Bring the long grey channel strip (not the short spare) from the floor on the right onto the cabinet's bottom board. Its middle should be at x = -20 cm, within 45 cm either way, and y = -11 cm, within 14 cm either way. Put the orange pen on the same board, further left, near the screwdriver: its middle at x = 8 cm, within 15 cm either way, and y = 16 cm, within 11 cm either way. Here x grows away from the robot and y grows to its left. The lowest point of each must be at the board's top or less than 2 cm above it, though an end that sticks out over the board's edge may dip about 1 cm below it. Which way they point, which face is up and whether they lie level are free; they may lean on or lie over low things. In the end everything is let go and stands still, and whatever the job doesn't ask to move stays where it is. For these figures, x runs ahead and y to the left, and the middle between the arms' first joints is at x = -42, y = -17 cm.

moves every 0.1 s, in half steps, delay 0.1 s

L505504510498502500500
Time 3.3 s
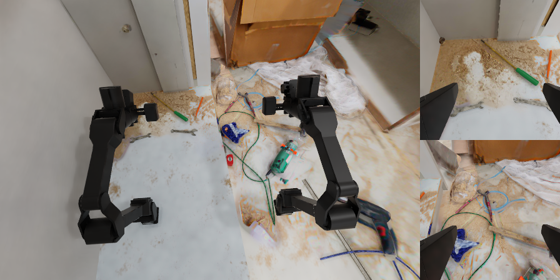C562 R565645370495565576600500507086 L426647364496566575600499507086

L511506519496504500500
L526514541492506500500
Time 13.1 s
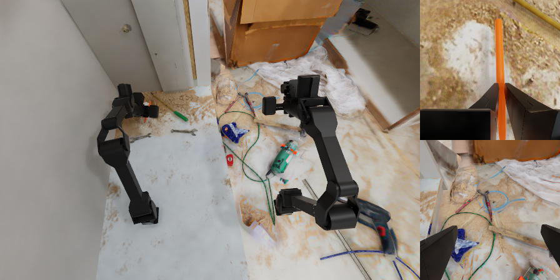C562 R565645370495565576600500507086 L409709402507587548599498490005

L498518500
L498510500
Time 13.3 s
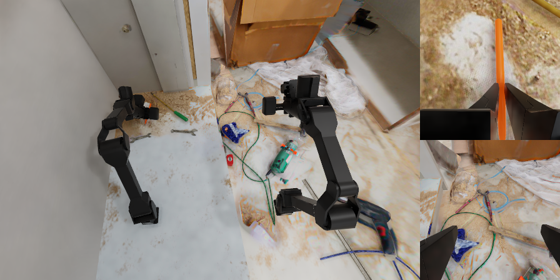C562 R565645370495565576600500507086 L409711402507587548599498490005

hold
hold
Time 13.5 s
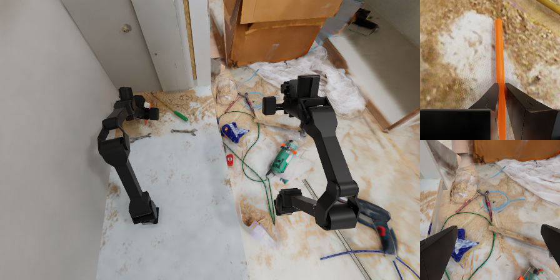C562 R565645370495565576600500507086 L409711402507587548599498490005

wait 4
L502498500500500500516
L502500500500500500516
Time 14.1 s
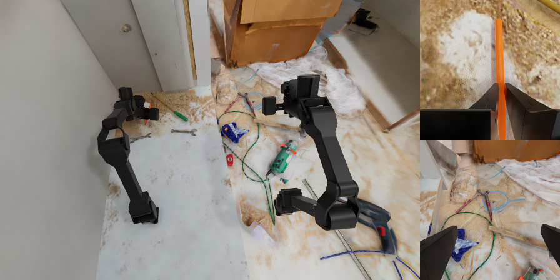C562 R565645370495565576600500507086 L409711402507587548599498490005

L500500500500500500515
hold
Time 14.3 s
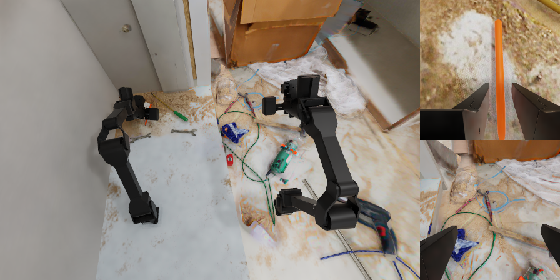C562 R565645370495565576600500507086 L409711402507587548599498490023

hold
hold
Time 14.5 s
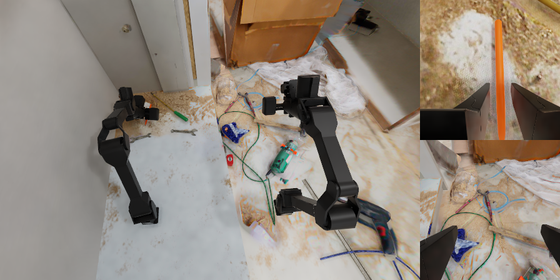C562 R565645370495565576600500507086 L409711402507587548599498490021

hold
hold
L500488500500500500512
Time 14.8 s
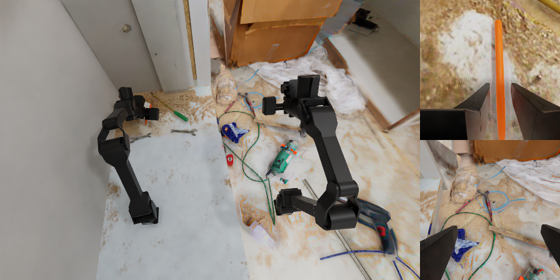C562 R565645370495565576600500507086 L409711402507587548599498490021

L498476498500500500512
L501446486500500500521
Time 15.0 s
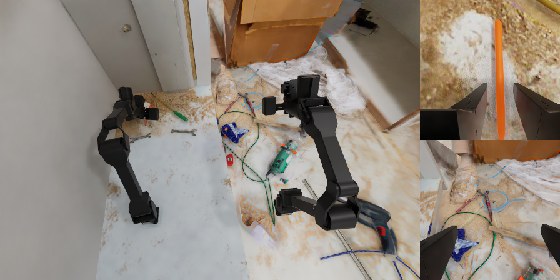C562 R565645370495565576600500507086 L409709402507587548599498490035

L501424474500500500513
L502422454500500500507
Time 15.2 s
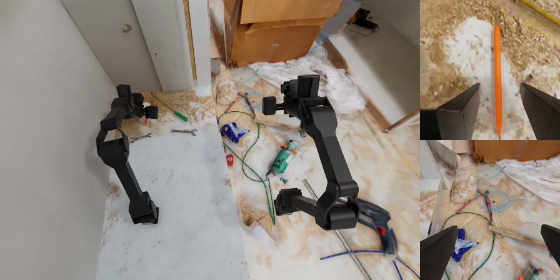C562 R565645370495565576600500507086 L409702400507587548599498490050

L503430442
L503456450
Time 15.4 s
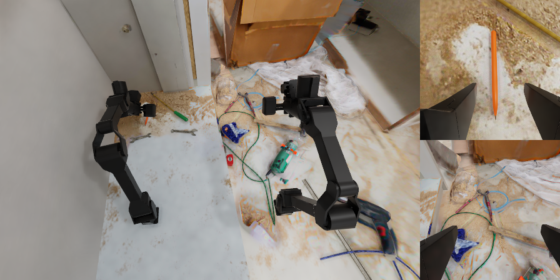C562 R565645370495565576600500507086 L409695394507587549599498490046

L502474466
L501490484
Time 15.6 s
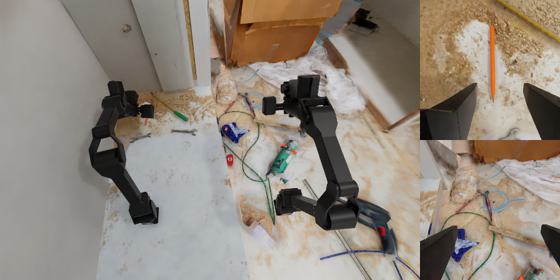C562 R565645370495565576600500507086 L409692391507587549599498490046

L500496494
hold
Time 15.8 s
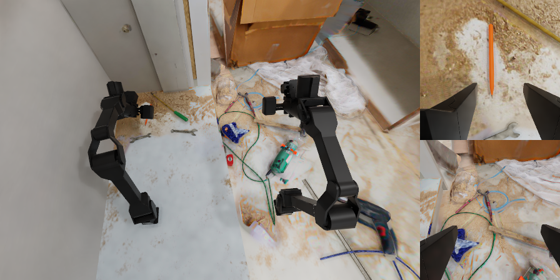C562 R565645370495565576600500507086 L410691390507587549599498490046

hold
R512506499498504500500
R524510495498510502500
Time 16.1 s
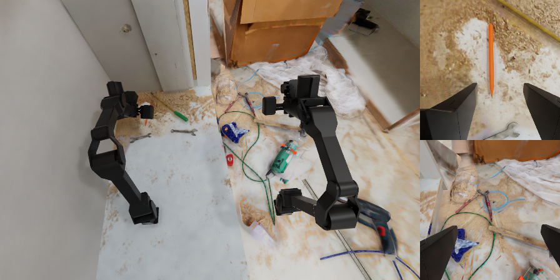C562 R565645370495565576600500507086 L410691390507587549599498490046

R547522490494518504500
R563528487492524504500
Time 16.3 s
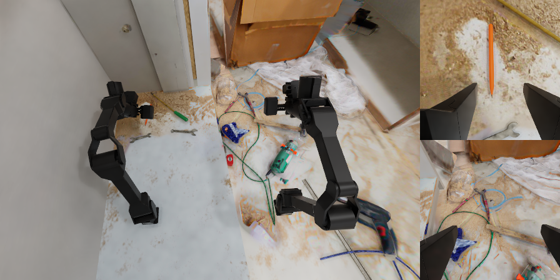C562 R569647370498566575600501501086 L410691390507587548599497490046

R591540475488536507500
R610550466485544509500
